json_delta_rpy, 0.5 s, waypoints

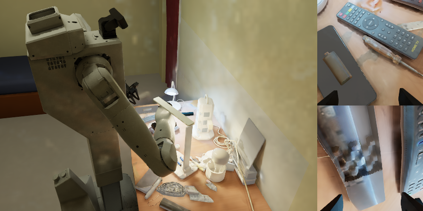R 424 26 58, 24 31 -92, -14 95 28, 56. L 304 308 110, 50 -49 -72, -71 -71 -1, 57. Camera -140 -1201 1141, 31 77 -56, 93 -37 0

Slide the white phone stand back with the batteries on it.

{"right": {"position": {"x": -22.4, "y": -56.5, "z": 3.4}, "rotation": {"roll": 17.6, "pitch": 16.9, "yaw": -22.4}, "grip": 0.63}, "left": {"rotation": {"roll": 0.1, "pitch": 0.0, "yaw": 0.0}, "grip": 0.64}}
